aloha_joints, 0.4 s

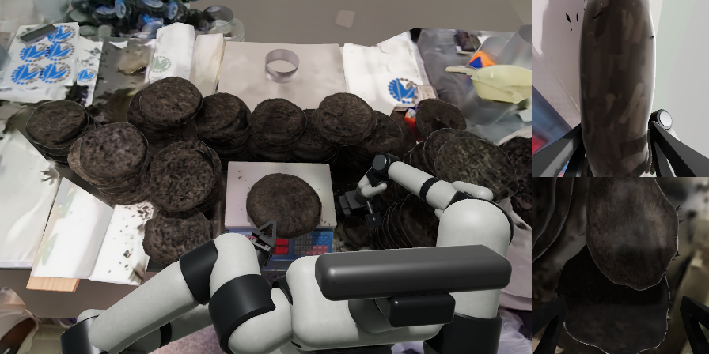R joints -31 36 -51 -70 -93 -63 -34, 362 -243 76, -13 -9 -99, -13 99 -8, 89. L joints 25 80 -54 -139 108 -32 -32, 257 78 232, 86 -50 -12, 11 -5 99, 50. Camera -62 157 1079, 50 -7 -87, -6 -100 5
[0.430, 1.392, -0.937, -2.423, 1.876, -0.550, -0.562, 0.56, -0.549, 0.635, -0.898, -1.216, -1.627, -1.106, -0.597, 0.99]

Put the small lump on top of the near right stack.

[0.418, 1.388, -0.944, -2.435, 1.865, -0.558, -0.579, 0.11, -0.533, 0.614, -0.890, -1.191, -1.667, -1.106, -0.566, 1.00]
